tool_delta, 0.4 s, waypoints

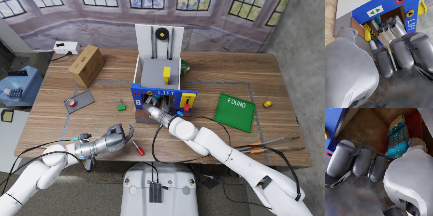R -18 741 433, 6 14 99, 100 -4 -6, 48, tips -57 -131 240, -56 -192 240, -21 -141 139, -5 -146 136, 10 -156 126. L -158 740 277, 23 27 94, 96 -24 -16, 33, tips -47 141 228, -47 185 227, -19 147 133, 2 149 132, 19 156 121. Camera 880, 2 90 44, 100 -2 0

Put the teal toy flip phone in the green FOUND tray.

R500501497496500501452i500500500 L500500500500500500503t500500500
